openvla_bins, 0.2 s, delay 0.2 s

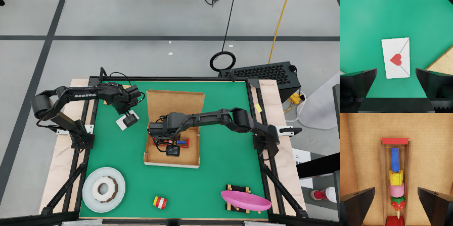R 21 135 983, 1 40 92, -7 91 -40, 67. L -231 12 1029, 0 41 91, -59 -74 33, 77. Camera 1012, -1 -40 -91

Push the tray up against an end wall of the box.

128 128 128 128 128 128 218 127 130 131 128 127 126 247
